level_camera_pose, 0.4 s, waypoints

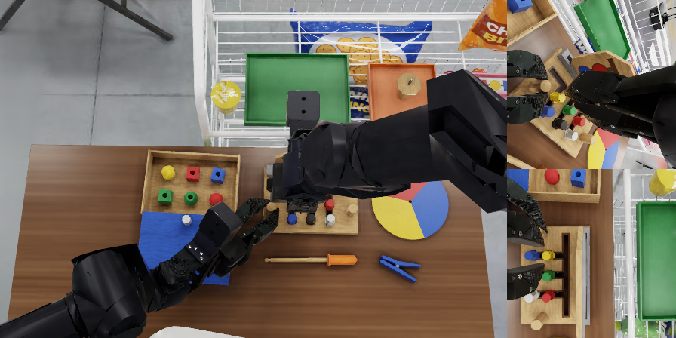R 69 989 264, 1 99 11, 100 0 -2, 25. L 30 1020 253, 61 54 58, 69 0 -72, 16. Camera 1070, 0 95 31, 100 0 0
R517747316501599511600500498025 L508755313561554558569500428016

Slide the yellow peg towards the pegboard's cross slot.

R517749316501599511600500498026 L507757312560557557569500428000
